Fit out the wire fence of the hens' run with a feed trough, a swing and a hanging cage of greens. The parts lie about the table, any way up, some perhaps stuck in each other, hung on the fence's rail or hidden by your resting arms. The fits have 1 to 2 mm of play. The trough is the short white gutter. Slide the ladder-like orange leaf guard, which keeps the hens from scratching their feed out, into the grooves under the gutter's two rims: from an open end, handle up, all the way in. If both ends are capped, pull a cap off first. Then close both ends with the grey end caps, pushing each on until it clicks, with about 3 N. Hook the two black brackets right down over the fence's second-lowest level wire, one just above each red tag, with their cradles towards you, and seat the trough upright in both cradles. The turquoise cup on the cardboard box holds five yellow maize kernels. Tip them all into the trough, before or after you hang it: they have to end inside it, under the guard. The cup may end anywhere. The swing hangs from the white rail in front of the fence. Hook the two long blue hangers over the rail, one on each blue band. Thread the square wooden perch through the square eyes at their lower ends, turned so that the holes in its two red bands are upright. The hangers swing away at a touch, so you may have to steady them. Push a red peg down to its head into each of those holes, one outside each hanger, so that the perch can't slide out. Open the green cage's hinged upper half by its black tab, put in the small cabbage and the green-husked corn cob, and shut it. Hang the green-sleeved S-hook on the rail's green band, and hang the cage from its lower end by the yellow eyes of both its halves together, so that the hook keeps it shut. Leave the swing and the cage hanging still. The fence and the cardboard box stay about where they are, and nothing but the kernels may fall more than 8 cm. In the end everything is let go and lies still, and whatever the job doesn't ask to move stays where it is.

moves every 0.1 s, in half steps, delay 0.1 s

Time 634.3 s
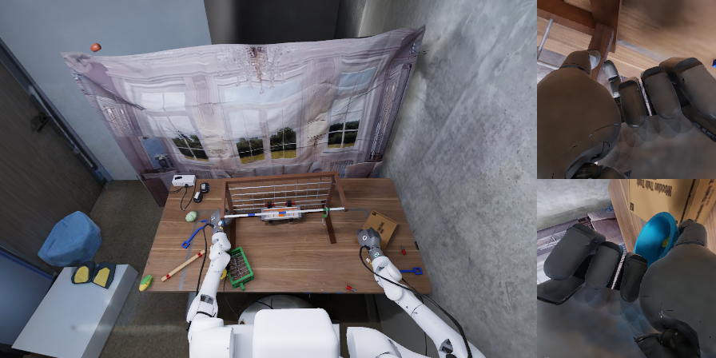C551 R614801399557569545531532411060e633731266 L433825450535581547420500560010e430769306

L525498512
L526498514
L525498510
L524498505
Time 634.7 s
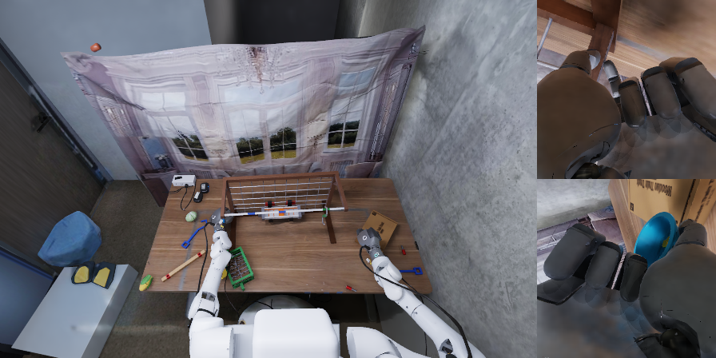C551 R614801399557569545531532411060e633731266 L433825452535581547420500560010e431769308

L523498501
L523498501
L523498501
L523498501
L523498501
L523498501
L527498503
L532498503
L537498502
L541498503
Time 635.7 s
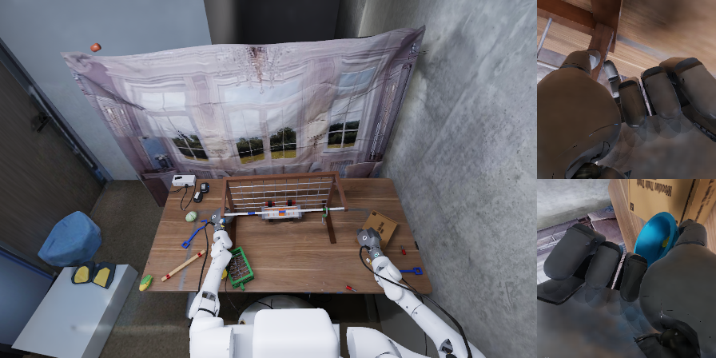C551 R614801399557569545531532411060e633731266 L433825452534581547419499559010e431768308

L545498502500506497500
L548498502500508497500
L554498502500508497500
L557498502500508497500
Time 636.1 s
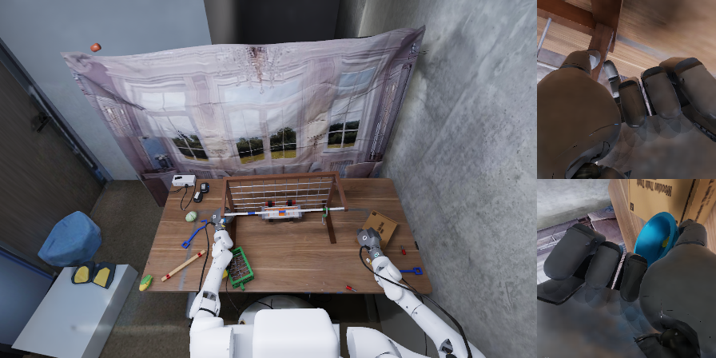C551 R614801399557569545531532411060e633731266 L434825452533582547419499559010e432769308

L561498501502508496500
L564498501502508496500
L561498501502508496500
L555498501502510496500
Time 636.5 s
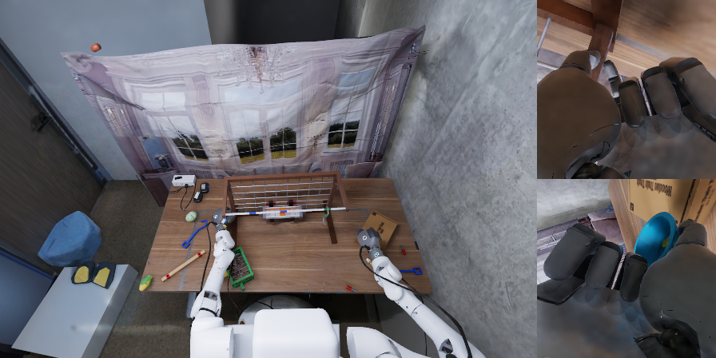C551 R614801399557569545531532411059e633731266 L435825452532582548419498558010e433769309

L550498501502510496500
L547498501500508497500
L547498501499508496500
L547498501500508494500
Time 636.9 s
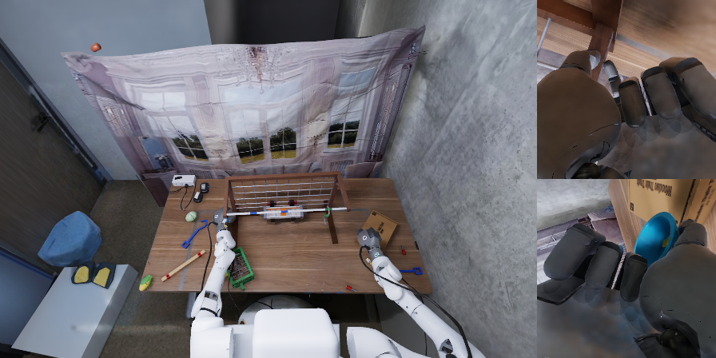C551 R614801399557569545531532411059e633731266 L436825452532582548419498558010e433769309

L547498501502508496500
L547498501502508496500
R484500474505492509490 L534498501500506497500
R470502449511486517490 L523498501
R476512441506488516490 L518498499500504497500
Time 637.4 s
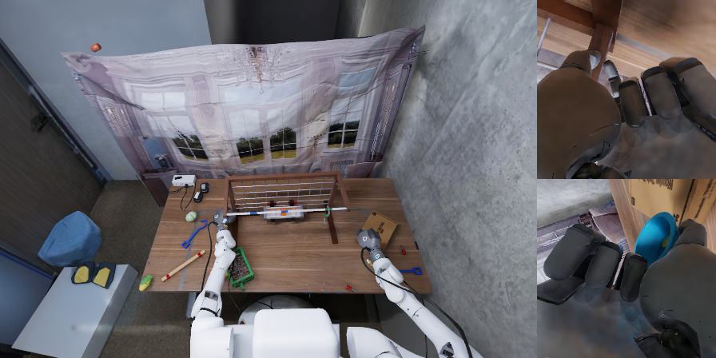C551 R611800397552570550533537413059e632731262 L436825452532582547419498558010e433769309

R481508447512484510490 L504498496501502499500
R479498451522478509490 L492498491500498500500
R479502454524480508490 L478494479
R479502465527484505490 L464492470
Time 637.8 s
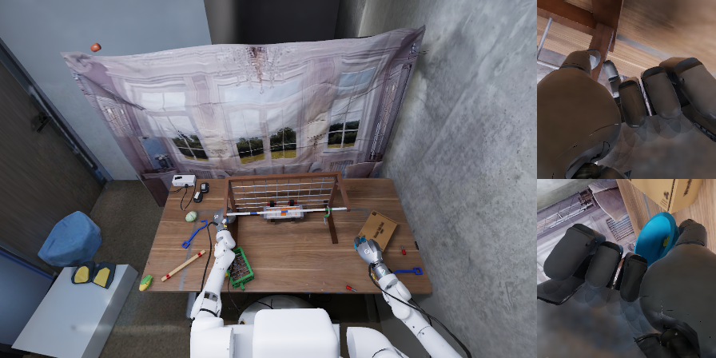C551 R605799388538566565541551425059e629733251 L436824451533582548419499558010e432769307

R455500484527488503490 L451496458500500503500
R436502496524494502490 L452498451498502504500
R435498503520496504490 L461500457
R436500510514500503490 L461500457496502504500
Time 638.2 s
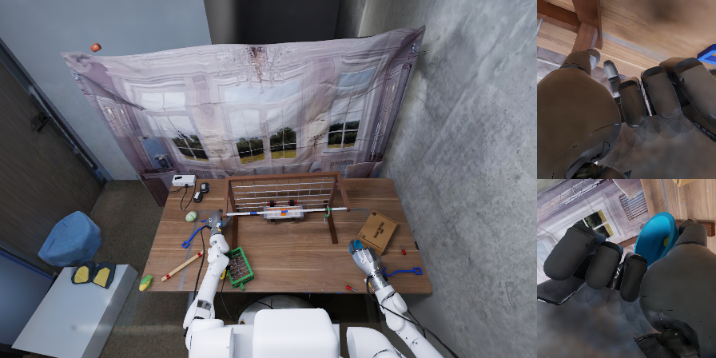C551 R597798385531553579545565439059e625740247 L429822444533582547419498559010e427771299

R431500517508504503490 L459500453494502505500
R421498521508504506490 L453498449494502505500
R444496513507502505490 L467500465
R448498515503502506490 L467500465497502503506
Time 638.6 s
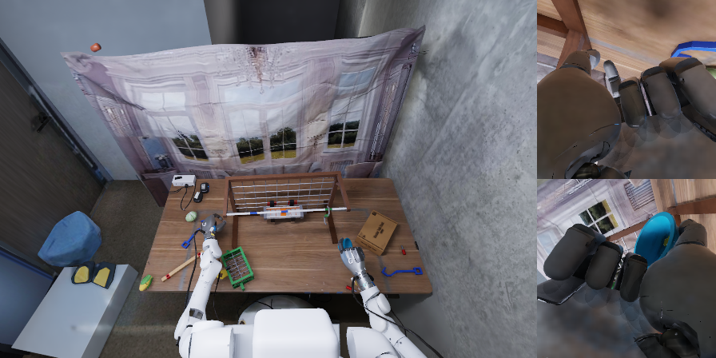C551 R584798387532548582543570442059e619750249 L422822436532584544421498561009e420770291

R438498522503506506490 L466498458496504504506
R423496525504506507490 L454498450495504507500
R447498516503502506490 L467500465
R450496522500502506490 L469500463496502504500
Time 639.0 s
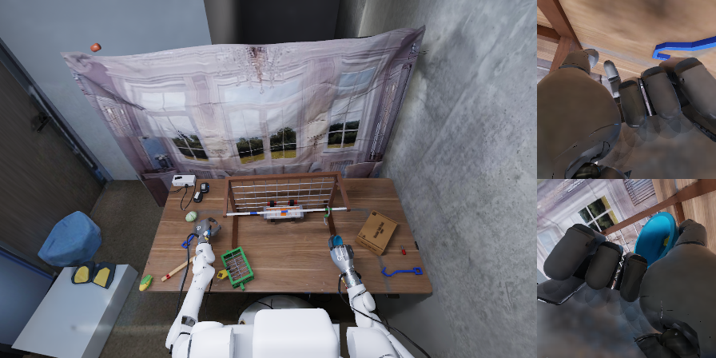C551 R573798391534548581538572442059e613758252 L416821429531586541422498563012e415769285

R442498529500504506490 L468498456496504504500
R425496531500504508490 L457496450495504507500
R450498519500502506490 L470500465496502504500
R451498523498500507490 L470500465496504504506
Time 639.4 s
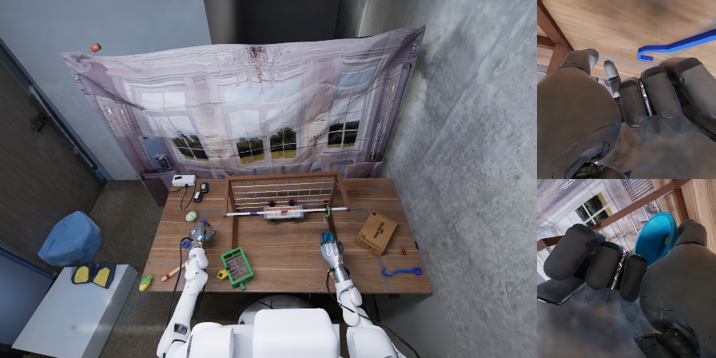C551 R563798396535549580534573440059e607765256 L411821421530588537424498565012e410767278

R445502532495502507490 L466498458496504504506
R429498538497502508490 L454498447495504507500
R454496526 L472500463496504504500
R455498528500500506490 L472502463496504504500
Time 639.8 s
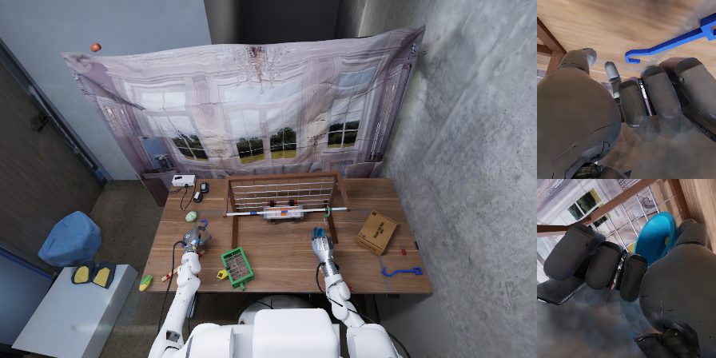C551 R553798401533553578529573438059e600770261 L405821414529590534426498567017e406763272

R449502536495502507490 L469498458496504504500
R434498544495500510490 L457498447494504508500
R458494531498498507490 L470500465497502506500
R460496534498498507490 L472500466496502504507
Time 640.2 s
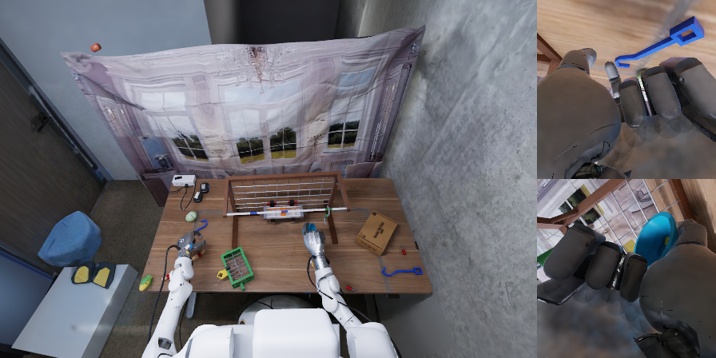C551 R543798408531556577525573436059e593775268 L400820406527591531428498569017e402759266

R454500542495498507490 L468498456496504504507
R440496550495496510490 L458496449494506505500
R463494534498498507490 L470500465496504504500
R466496537495496507490 L470500465495502507500
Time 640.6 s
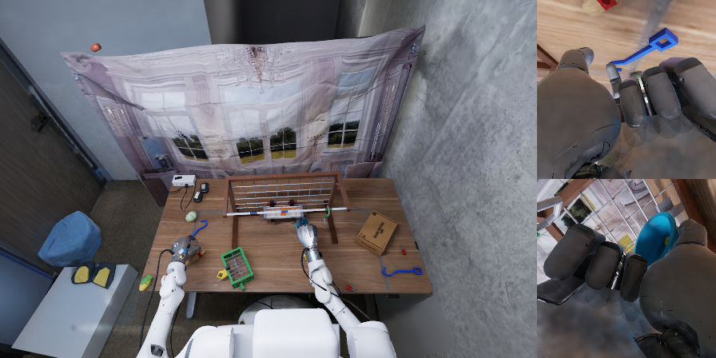C551 R535798416527560576522573435059e587777275 L394820399526593527430499571023e399755260

R458500546494494508490 L466498458494504505500
R451490559495494510490 L460498447494504505500
R467490538498496507490 L469498466497502506500
R471492543498494507490 L470502465496502504507
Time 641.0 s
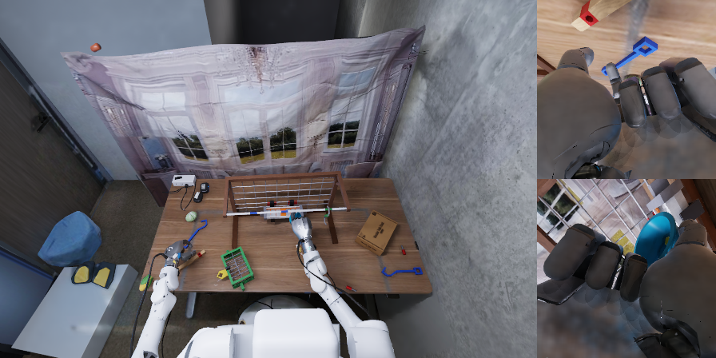C551 R527797424521564574519572433059e582778284 L388819391524594524432499573023e396751255

R465498554495490510490 L466498458496504504507
R464490561495490510490 L458498452494504505500
R478486544497494506490 L469500463496502504500
R486490538497494506490 L476500471496502504500
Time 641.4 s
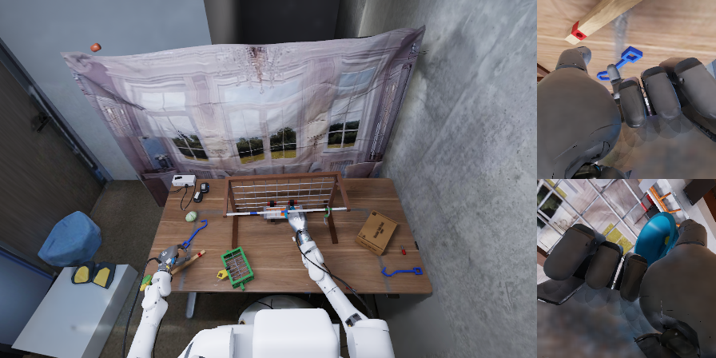C551 R520797434512567573519570432059e579777293 L383819384522595521434499575029e395747251

R487494536497492506490 L478500474
R490492536498494504490 L477498475497502503500
R492492529498496504490 L483500478
R491494522498496504490 L485500484497502503500
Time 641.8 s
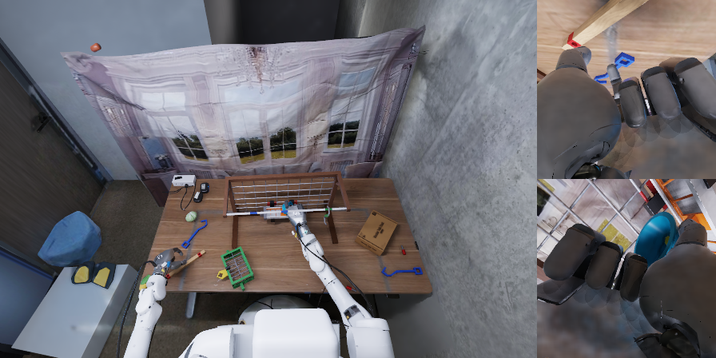C551 R518796440506569572519570431059e577775299 L379819379521596519435500576029e394744249

R494496520500496503490 L488500487
R495496518 L488498487
R495496515500496503490 L489498488500502503500
R492496515 L489500488
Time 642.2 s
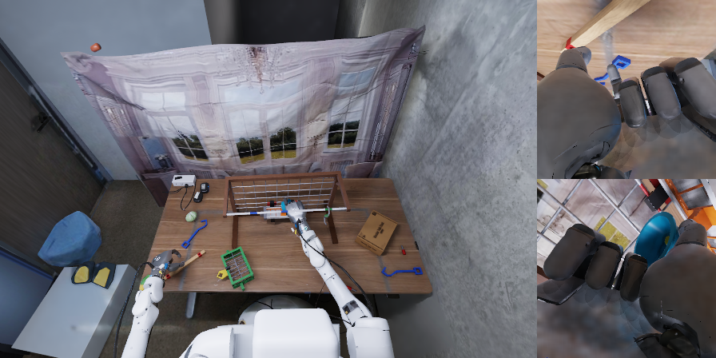C551 R516796443503570571519570431059e576774303 L378819377521596517436500577029e394743247

R496496517499498501490 L489500488
R498498510 L492500494
R498498504 L494500497
Le496492501
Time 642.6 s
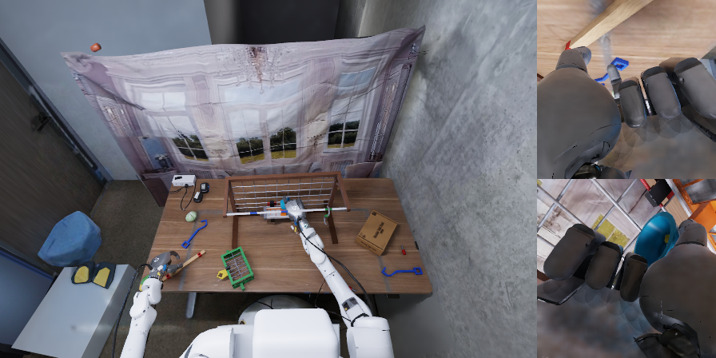C551 R516795446501570571519570431059e576773305 L376819375520596517436500577029e393742247

hold
hold
hold
hold
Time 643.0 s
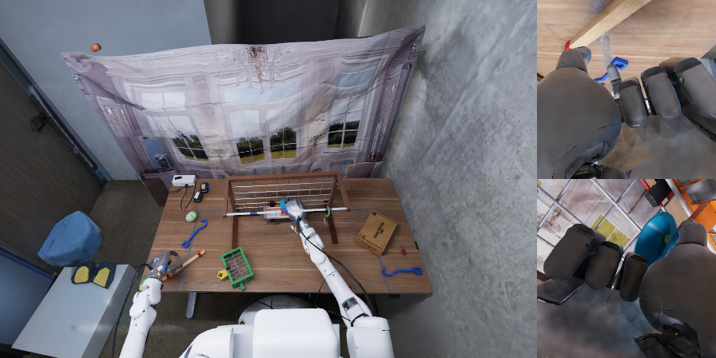C551 R515795446501570571519570431059e576773305 L376819375520596517436499577029e393742247

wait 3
R504504499501500516490
R507508499502500528490
R516518499502502531490
R517522498500502533490
R516520499501500534490
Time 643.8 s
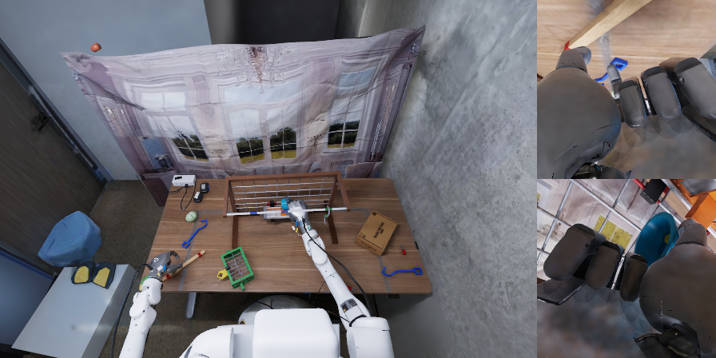C551 R516796446487568572506573432059e574774304 L376819375520596517436499577029e393741247

R517518498501502534490
R517520498500502533490
R514518498500500533490
R516516499500502530490
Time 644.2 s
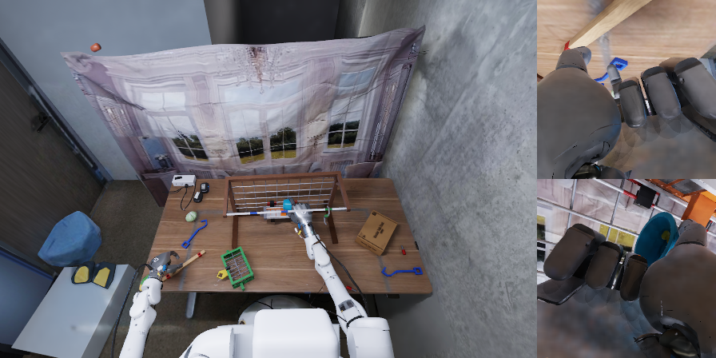C551 R518798445471562573487573433059e571774304 L376819375520596517436499577029e393741247

R514508503502502528490
R511506503500500524490
R513506502501500521490
R513502502502502520490
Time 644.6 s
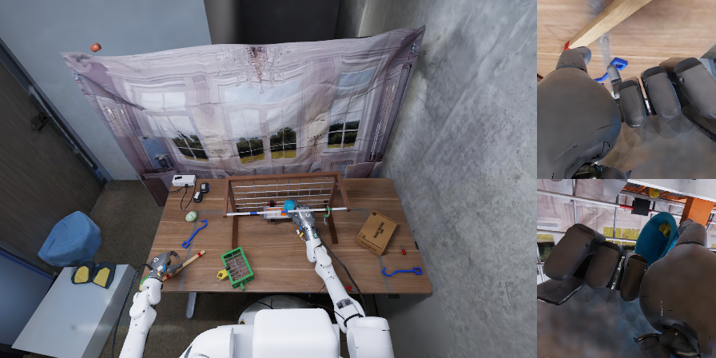C551 R519800445459554573473570434059e569774306 L376819375520596517436499577029e393741247

R510504502502502520490
R510504502501500521490
R511504503501500521490
R511504503501502518490
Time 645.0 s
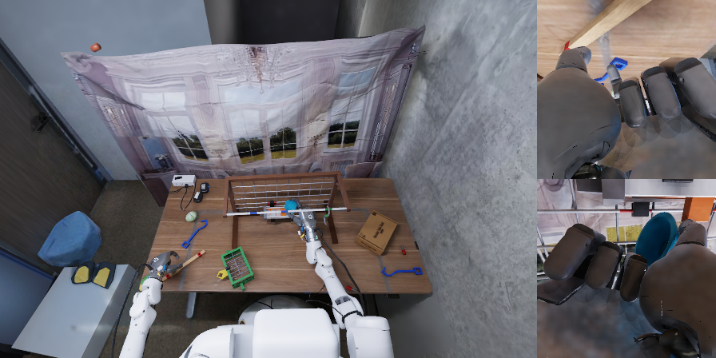C551 R521800445452547574463566434059e567772309 L376819375520596517436499577029e393741247

R508504503501502518490
R507502502501500521490
R510502502501500521490
R508502503500502511490
